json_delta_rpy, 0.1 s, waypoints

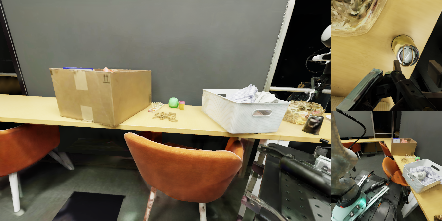R 198 -591 187, -1 -2 -100, -86 50 0, 45. Camera 348 417 292, 63 -71 -31, -74 -68 5

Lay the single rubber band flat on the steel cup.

{"arm": {"position": {"x": 0.3, "y": 9.6, "z": 4.2}, "rotation": {"roll": 0.9, "pitch": -0.2, "yaw": 0.3}}}
